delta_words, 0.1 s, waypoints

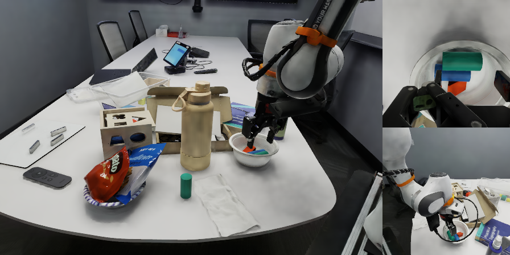R 221 377 683, -2 99 10, -91 2 -41, 70. Camera 457, 1 44 90, 100 -3 0

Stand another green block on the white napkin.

R down 5 away 4 tipright 1 close 1
